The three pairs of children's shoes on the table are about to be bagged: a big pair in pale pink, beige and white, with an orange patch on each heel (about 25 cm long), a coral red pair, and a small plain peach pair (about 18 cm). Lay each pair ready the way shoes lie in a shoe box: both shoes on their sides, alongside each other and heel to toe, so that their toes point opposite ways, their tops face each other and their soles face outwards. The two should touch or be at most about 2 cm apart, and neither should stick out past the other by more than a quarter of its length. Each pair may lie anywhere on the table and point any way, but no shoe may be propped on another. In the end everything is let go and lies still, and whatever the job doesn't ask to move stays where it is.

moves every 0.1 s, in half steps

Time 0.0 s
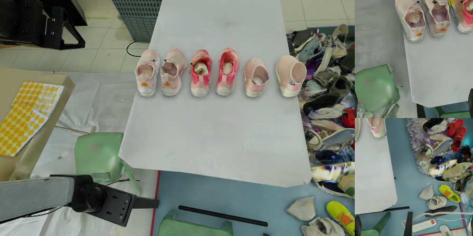C562 R599554277511589544597500477098 L431553326514587546597498475098

L514528517492502500500
L530554532482502500500
L549584554473502498500
L560596564471500498500
L568598573473496498490
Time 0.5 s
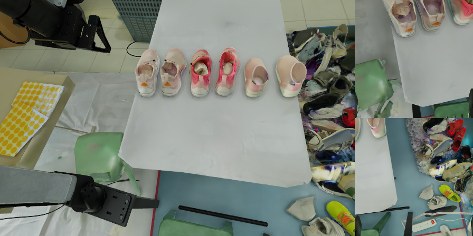C562 R599554277511589544597500477098 L440567335516594532596493472096

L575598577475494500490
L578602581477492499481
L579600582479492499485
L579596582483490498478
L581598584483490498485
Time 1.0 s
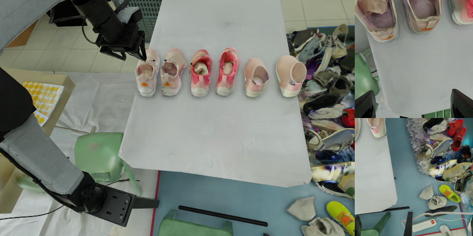C562 R599554277511589544597500477098 L455593350514598511596489475063

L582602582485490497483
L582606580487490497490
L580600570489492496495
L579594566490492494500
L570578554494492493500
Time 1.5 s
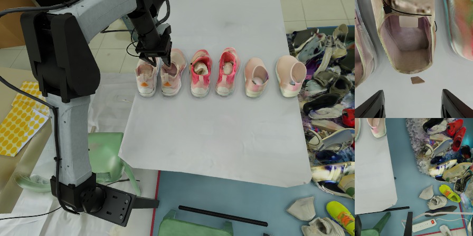C562 R599554277511589544597500477098 L468616363512599500597488479050

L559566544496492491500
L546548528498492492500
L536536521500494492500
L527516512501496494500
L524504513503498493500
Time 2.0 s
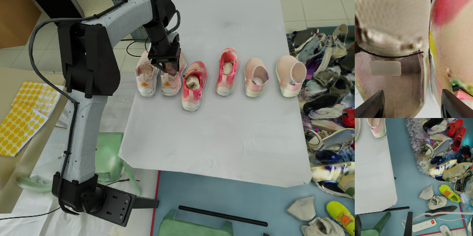C562 R599554277511589544597500477098 L474628367513599496598487483050

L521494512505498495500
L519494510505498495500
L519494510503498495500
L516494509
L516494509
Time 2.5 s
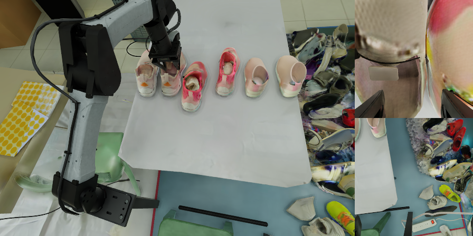C562 R599554277511589544597500477098 L475628368514599498598486484050

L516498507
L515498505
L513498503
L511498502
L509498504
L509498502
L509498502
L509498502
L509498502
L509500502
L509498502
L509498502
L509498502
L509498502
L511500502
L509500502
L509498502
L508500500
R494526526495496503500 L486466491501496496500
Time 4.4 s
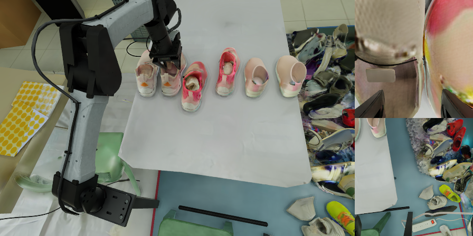C562 R599554277511589544597500477098 L475628368514599498598486484050

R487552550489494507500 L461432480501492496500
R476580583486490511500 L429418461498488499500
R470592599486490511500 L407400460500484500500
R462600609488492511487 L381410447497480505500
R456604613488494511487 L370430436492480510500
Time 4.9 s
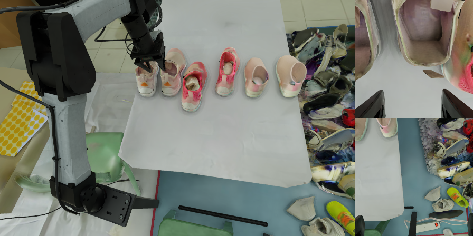C562 R595571297502593537599504486089 L460618358513599492599487494050

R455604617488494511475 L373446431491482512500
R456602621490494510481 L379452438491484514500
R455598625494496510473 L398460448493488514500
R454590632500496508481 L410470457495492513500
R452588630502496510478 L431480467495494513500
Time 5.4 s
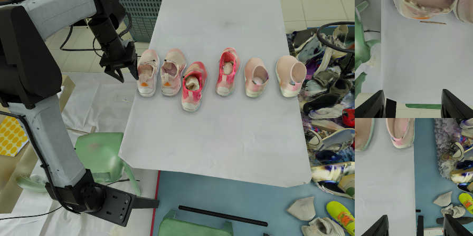C562 R587596321495596528599508491046 L440613347507598483600494507050

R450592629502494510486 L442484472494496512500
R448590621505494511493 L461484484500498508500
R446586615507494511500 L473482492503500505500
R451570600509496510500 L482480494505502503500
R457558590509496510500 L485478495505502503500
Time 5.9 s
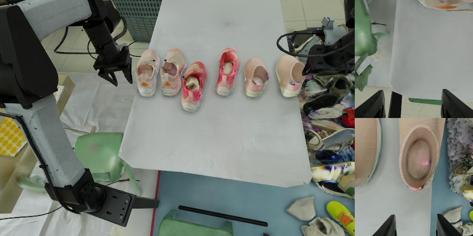C562 R580619342491596527599511495036 L436614345504598479600498508050

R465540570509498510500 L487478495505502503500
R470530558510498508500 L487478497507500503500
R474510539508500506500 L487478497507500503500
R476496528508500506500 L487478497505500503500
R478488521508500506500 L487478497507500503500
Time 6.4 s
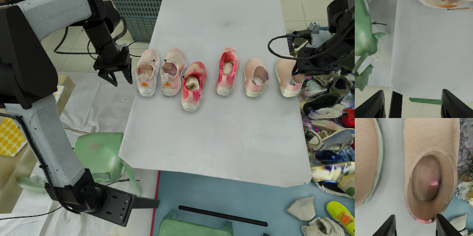C562 R578626348489595528599513495036 L436614344504598479600498508050

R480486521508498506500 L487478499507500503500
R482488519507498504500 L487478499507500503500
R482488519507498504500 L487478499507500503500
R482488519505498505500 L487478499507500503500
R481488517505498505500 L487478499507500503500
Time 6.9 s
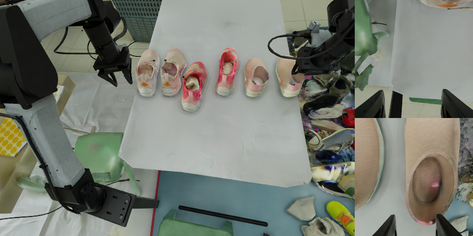C562 R578625348489595529599513495036 L436614344504598479600498508050

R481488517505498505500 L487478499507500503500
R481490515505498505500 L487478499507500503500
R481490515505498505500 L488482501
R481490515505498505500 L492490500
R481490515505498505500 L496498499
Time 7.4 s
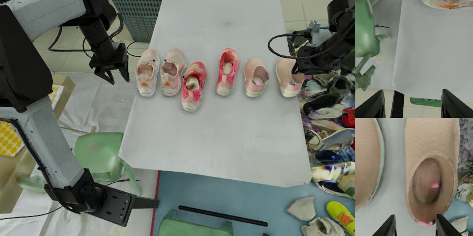C562 R578625348489595529599513495036 L434611344503598482600498508050

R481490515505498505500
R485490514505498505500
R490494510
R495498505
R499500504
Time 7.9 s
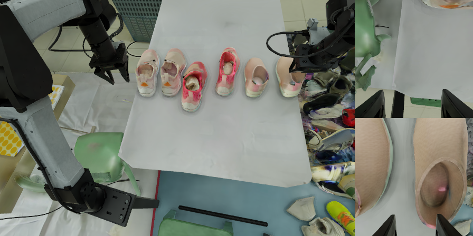C562 R576624350486594531599515497036 L434611344503598482600499508050

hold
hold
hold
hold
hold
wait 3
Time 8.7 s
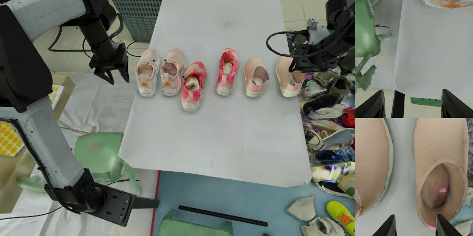C562 R576624350486594531599516497036 L434611344503598482600499508050

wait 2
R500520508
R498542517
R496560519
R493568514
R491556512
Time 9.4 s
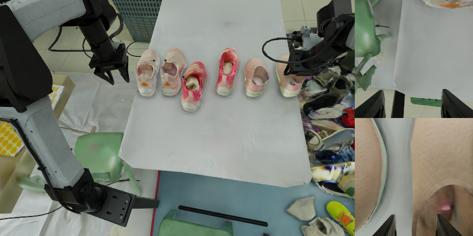C562 R576633354486594531599516497036 L434611344503598482600499508050

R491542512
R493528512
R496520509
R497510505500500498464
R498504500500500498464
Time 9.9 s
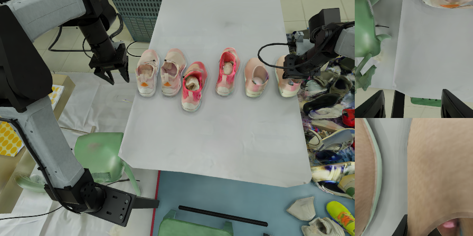C562 R575639356486594531599516496011 L434611344503598482600499508050

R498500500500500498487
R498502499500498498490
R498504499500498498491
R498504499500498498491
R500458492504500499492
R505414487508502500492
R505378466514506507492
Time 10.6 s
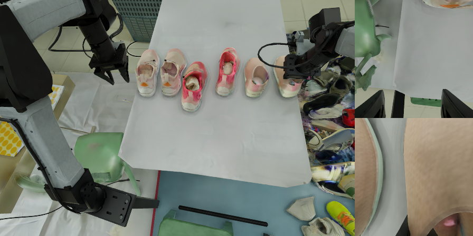C562 R575639355486594530599516496008 L434611344503598482600499508050

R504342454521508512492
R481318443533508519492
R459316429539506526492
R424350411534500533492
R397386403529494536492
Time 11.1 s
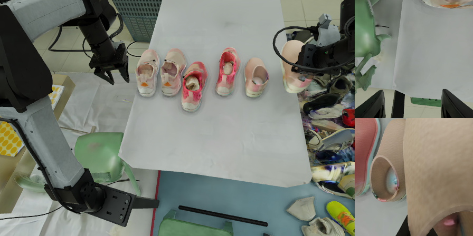C562 R567612342476584549595530497008 L434611344503598482600499508050

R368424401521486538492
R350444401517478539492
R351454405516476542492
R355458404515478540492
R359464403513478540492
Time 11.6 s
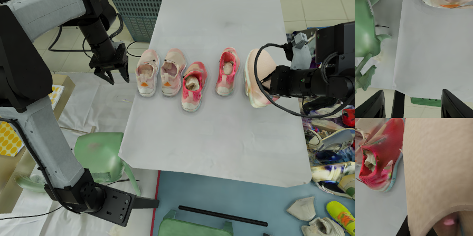C562 R538607325450568554585550515008 L434611344503598482600499508050

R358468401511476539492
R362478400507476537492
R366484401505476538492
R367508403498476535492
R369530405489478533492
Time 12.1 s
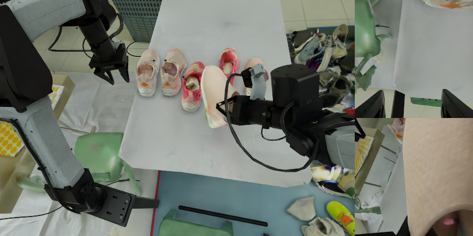C562 R508606309426547548565567535008 L434611344503598482600499508050

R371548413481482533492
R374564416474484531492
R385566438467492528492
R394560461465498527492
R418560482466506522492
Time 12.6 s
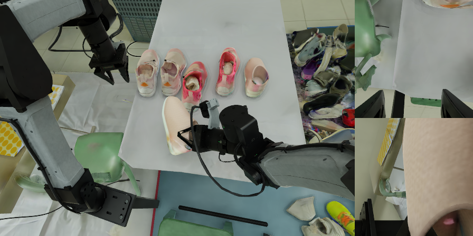C562 R481619295412537531546583531008 L434611344503598482600499508050

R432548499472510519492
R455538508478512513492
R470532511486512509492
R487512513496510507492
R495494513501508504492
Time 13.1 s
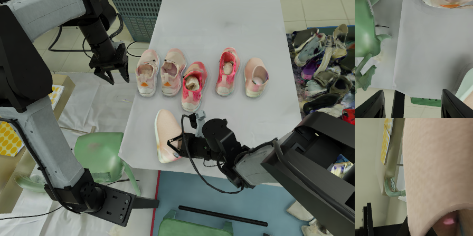C562 R473630294411536529541589517008 L434611344503598482600499508050

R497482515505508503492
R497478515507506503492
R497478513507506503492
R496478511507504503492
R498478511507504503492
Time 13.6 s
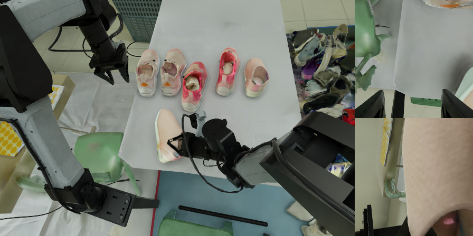C562 R473630294411536529541590516008 L434611344503598482600499508050

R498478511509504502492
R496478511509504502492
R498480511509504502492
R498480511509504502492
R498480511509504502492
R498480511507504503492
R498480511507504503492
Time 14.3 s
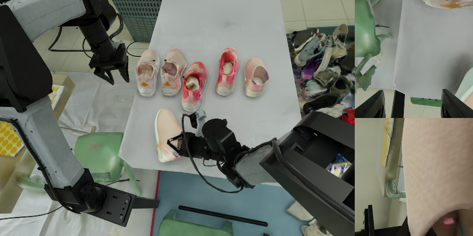C562 R473629294411535530541590516008 L434611344503598482600499508050

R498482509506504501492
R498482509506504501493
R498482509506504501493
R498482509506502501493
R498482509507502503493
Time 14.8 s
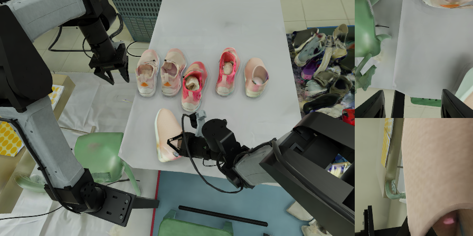C562 R473630294411535530541590516008 L434611344503598482600499508050

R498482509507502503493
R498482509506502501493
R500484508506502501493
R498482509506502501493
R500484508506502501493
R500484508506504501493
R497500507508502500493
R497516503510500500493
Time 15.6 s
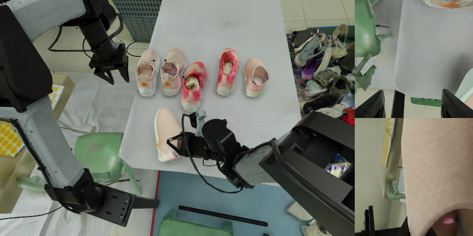C562 R472629294411534531540590517008 L434611344503598482600499508050

R496528501510500498493
R500534500507500496493
R501508506509500496493
R504490509511502493493
R512482507512502489514
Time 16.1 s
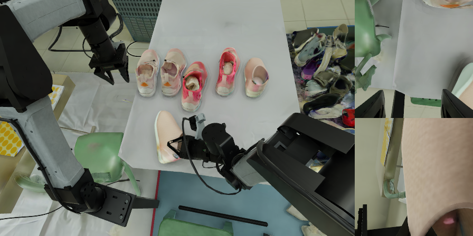C562 R472634294411534530540590519009 L434611344503598482600499508050

R518476508513502485506
R524478507512502479527
R528472508512504479520
R529472512515504476524
R532478513515504474513
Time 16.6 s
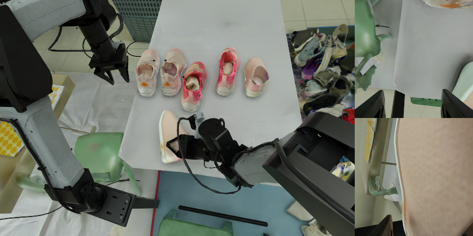C562 R475635293416547529553583519045 L434611344503598482600499508050

R528482514516504472524
R521480518518504471518
R513478520519504469528
R505472521520502471520
R516464509519502477514
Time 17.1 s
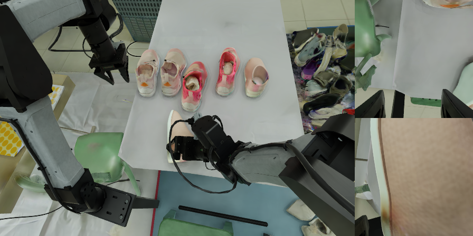C562 R478638293429564529570569520086 L434611344503598482600499508050

R534464498514502480505
R547452491511504487500
R557446487508504492500
R571436498506504490500
R582430508506506488500
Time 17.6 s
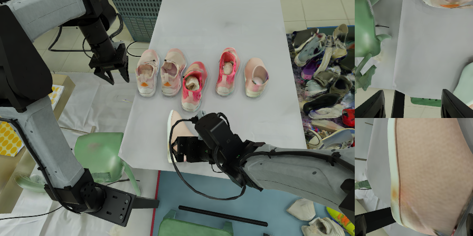C562 R485630291434568531575563521089 L434611344503598482600499508050

R598430561504512483500
R608436602505516476500
R616466629502516471481
R619484635499514467481
R626500629496512464474
